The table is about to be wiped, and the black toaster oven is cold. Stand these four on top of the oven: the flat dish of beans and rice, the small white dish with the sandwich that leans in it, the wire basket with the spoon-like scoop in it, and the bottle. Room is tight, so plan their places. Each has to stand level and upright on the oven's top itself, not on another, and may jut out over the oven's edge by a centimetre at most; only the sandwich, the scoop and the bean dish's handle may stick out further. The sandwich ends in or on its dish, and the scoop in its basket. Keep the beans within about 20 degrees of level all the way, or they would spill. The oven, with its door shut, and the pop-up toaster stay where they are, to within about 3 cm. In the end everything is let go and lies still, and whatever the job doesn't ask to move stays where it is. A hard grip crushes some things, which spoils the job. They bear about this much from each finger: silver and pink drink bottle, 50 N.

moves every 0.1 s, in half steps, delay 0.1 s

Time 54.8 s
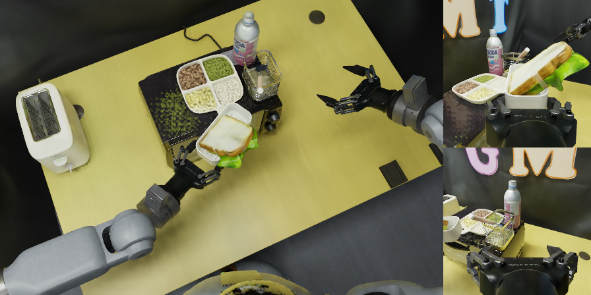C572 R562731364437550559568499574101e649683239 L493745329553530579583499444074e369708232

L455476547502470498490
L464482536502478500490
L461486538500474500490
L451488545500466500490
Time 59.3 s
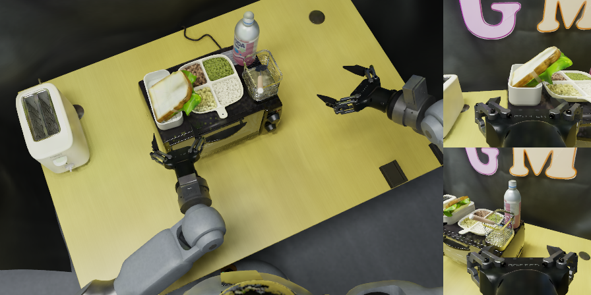C572 R562731364437550559568499574101e649683239 L465755341474530592596499528098e414764222

L465452456502528500500e386430429
L472460470502524498500
L479472485502516500500
L485478489502510500500
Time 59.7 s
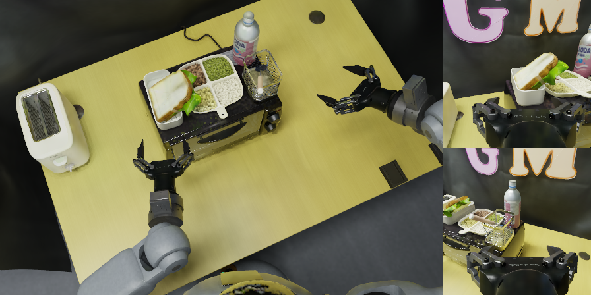C572 R562731364437550559568499574101e649683239 L459748335490530595599499511101e397753212

L494490494
L494494498e484484505
Le492492507
hold
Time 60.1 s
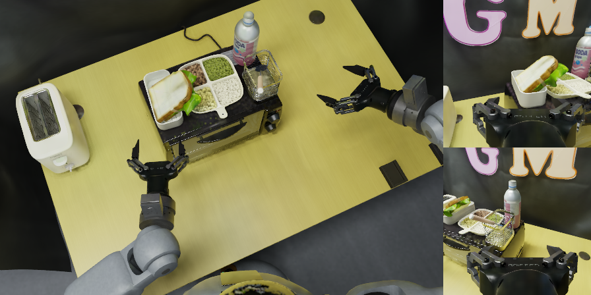C572 R562731364437550559568499574101e649683239 L458747334493530595600498508101e392748211

hold
hold
hold
hold
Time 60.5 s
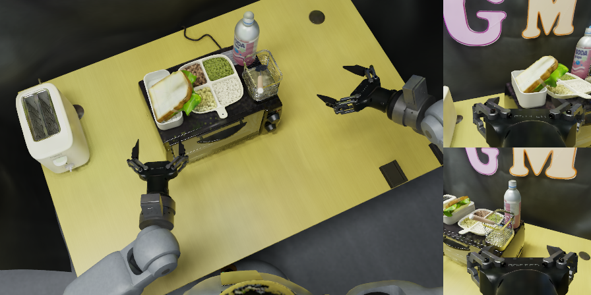C572 R562731364437550559568499574101e649683239 L458747334493530595600498508101e391747211

hold
hold
hold
hold
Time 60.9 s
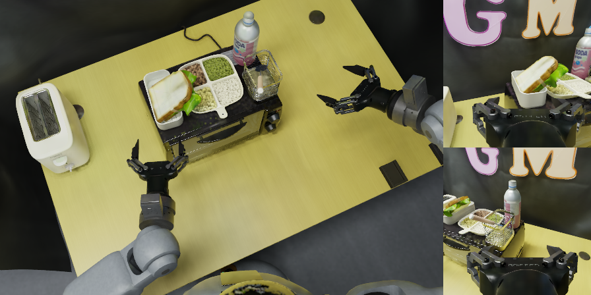C572 R562731364437550559568499574101e649683239 L458747334493530595600498508101e391747211

hold
hold
hold
hold
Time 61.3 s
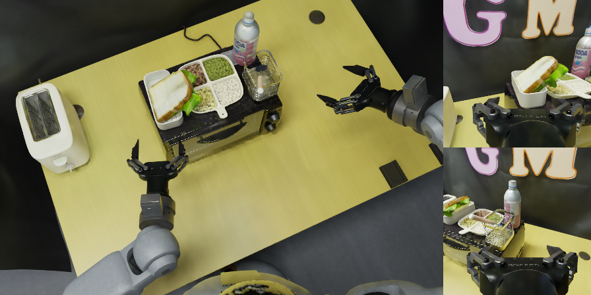C572 R562731364437550559568499574101e649683239 L458747334493530595600498508101e391747211

done
